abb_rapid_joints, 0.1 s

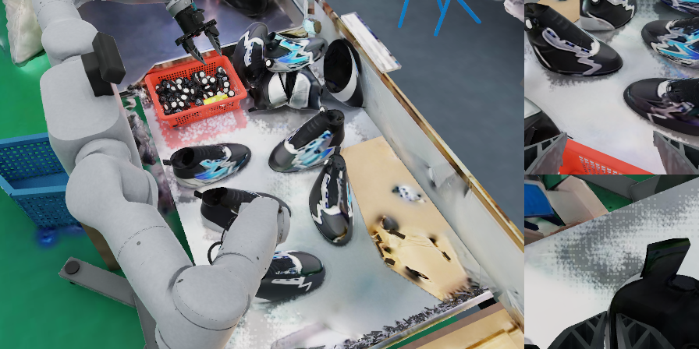R joints 37 -15 -71 -128 -16 -19 63, 198 -285 105, -19 -1 -98, 36 93 -8, 5. L joints 5 6 10 -88 -51 -2 -70, 349 368 233, 28 -69 -67, -93 -38 0, 57. Camera 67 -703 1146, 23 54 -81, 92 -38 0
T_ROB_R: MoveAbsJ [37.1,-14.5,-71.1,-127.5,-16.0,-19.3,63.3], vmax, fine, tool0;
T_ROB_R: g_MoveTo 5.1;
T_ROB_L: MoveAbsJ [5.1,5.5,10.5,-87.7,-51.0,-2.3,-69.6], vmax, fine, tool0;
T_ROB_L: g_MoveTo 57.2;

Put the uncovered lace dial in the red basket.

T_ROB_R: MoveAbsJ [35.3,-16.0,-70.8,-126.9,-16.4,-18.5,61.9], vmax, fine, tool0;
T_ROB_R: g_MoveTo 28.6;
T_ROB_L: g_MoveTo 58.0;
